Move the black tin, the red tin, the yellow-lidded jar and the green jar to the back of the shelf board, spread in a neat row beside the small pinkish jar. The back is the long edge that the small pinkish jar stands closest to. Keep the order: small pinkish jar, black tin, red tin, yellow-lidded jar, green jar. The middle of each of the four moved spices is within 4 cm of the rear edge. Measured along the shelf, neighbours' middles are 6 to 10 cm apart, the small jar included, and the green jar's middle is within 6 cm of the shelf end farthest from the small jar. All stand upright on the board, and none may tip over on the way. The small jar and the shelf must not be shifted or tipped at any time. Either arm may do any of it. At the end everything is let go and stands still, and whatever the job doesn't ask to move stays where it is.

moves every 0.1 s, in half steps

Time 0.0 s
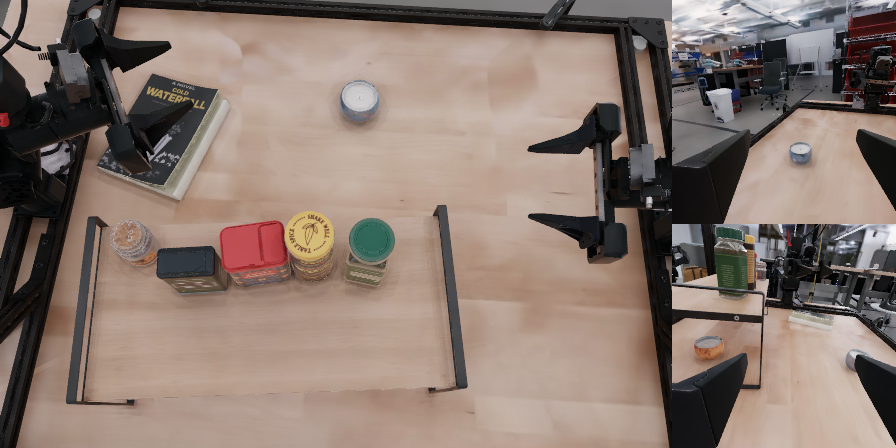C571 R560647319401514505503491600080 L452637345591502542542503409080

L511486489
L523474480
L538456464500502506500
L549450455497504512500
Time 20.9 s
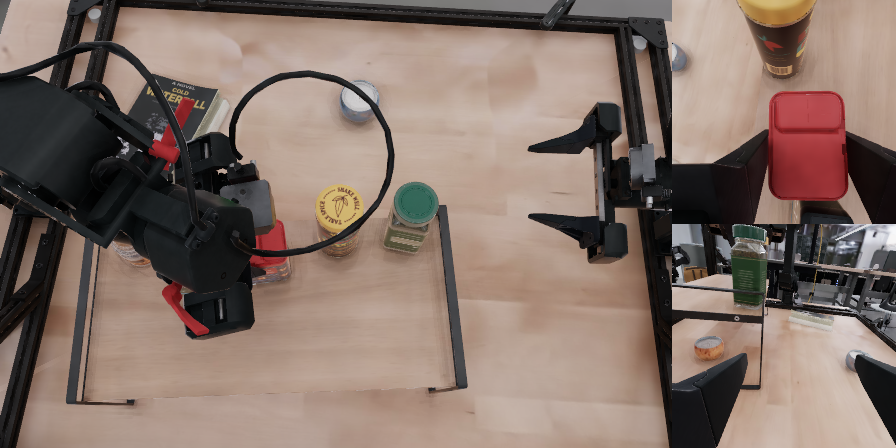C571 R560647319401514505503491600080 L480632291539591511520503402049

L509480521500508500490
L510494527500512500490
L510500527500512500490
L509500519500510498490
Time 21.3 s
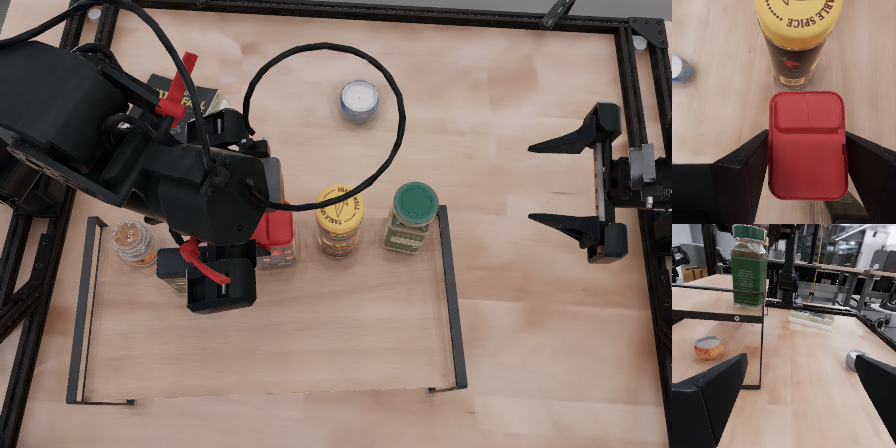C571 R560647319401514505503491600080 L482630296539592508513503401049

L507498513500508498490
L503502508
L502506506
L502508504498502500490
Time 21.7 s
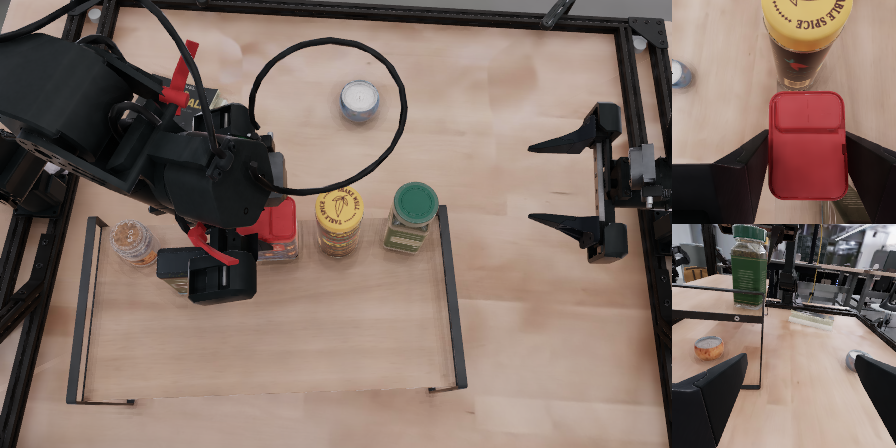C571 R560647319401514505503491600080 L483631297540592507510503401049

L502508504
L502508504
L502506504500502500490
hold
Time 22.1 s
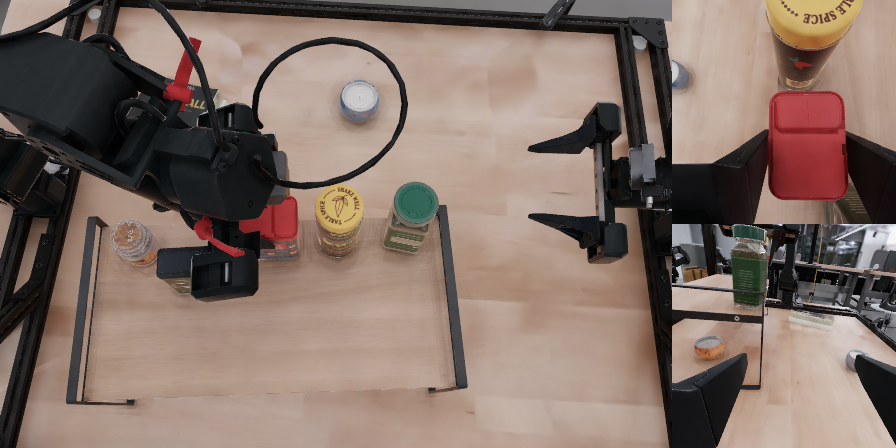C571 R560647319401514505503491600080 L483633298540592505509502400049

hold
hold
hold
L500502498500500500516
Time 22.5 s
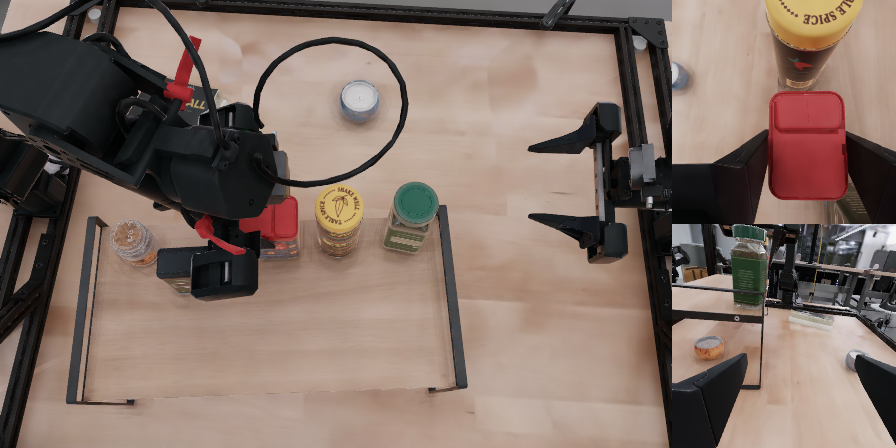C571 R560647319401514505503491600080 L483633298540592505508502400050

L500502500500500500516
L500500500500500500513
hold
hold
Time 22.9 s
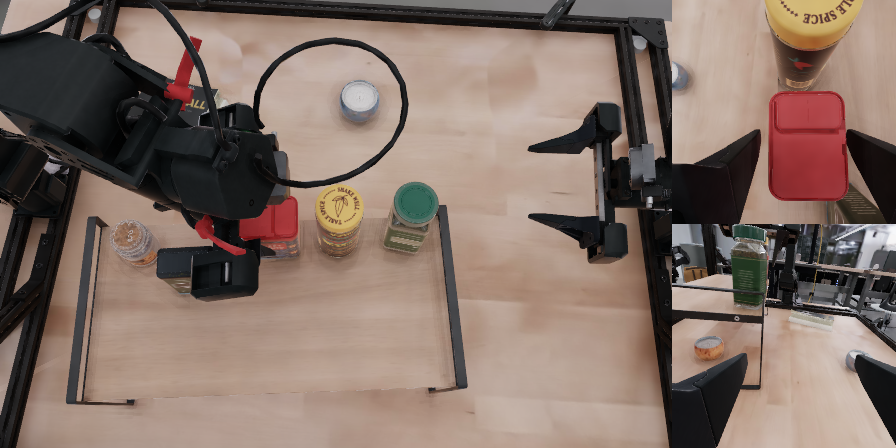C571 R560647319401514505503491600080 L483633298540592505508502400064

hold
hold
L498482500500500500516
L496464498500500500516
L477452486500498500509
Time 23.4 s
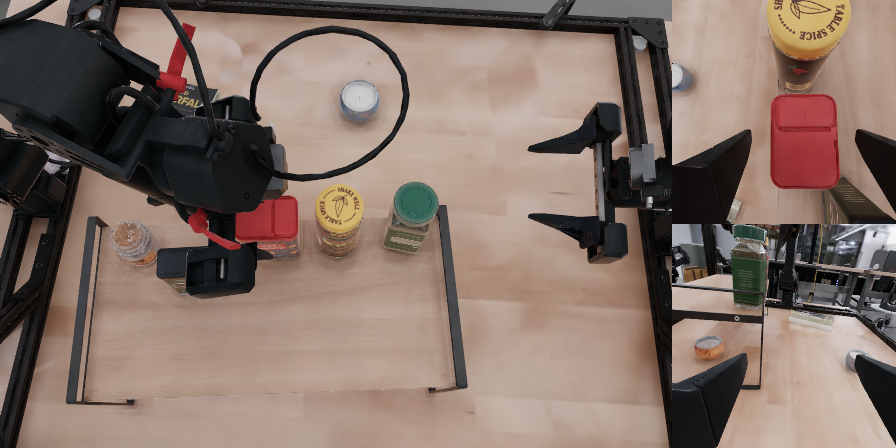C571 R560647319401514505503491600080 L482628298540592505508502400079

L456452471
L446472466
L450490469500498498500
L458500473
